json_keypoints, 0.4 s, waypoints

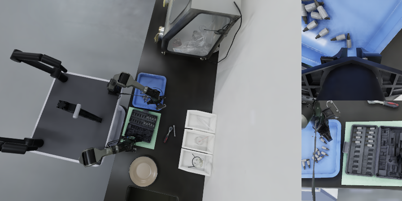R 267 -75 30, 3 35 -94, 100 5 5, 0. L 397 248 39, 8 2 -100, 83 56 8, 17. Camera 400 -88 1337, -4 25 -97, 98 20 1
{"right": {"points": [263.1, -116.9, 142.4, 257.0, -75.4, 29.6, 277.0, -74.3, 30.7]}, "left": {"points": [387.6, 245.8, 158.5, 412.2, 258.4, 40.2, 381.6, 237.8, 37.5]}}

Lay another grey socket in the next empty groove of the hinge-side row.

{"right": {"points": [262.6, -116.4, 132.2, 254.5, -76.5, 18.9, 274.4, -75.6, 19.5]}, "left": {"points": [390.5, 250.0, 132.4, 403.6, 260.5, 12.1, 372.9, 239.9, 12.7]}}
